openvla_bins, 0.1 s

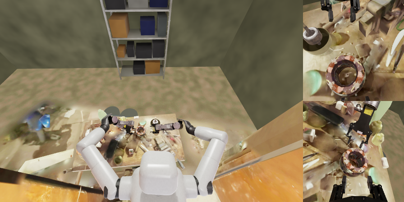R 4 257 1147, -86 20 47, -8 -96 28, 44. L -180 291 1214, 60 51 62, -16 83 -53, 44. Camera 1198, 0 -62 -78

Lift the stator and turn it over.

132 127 118 138 120 125 143 130 126 126 131 128 141 145
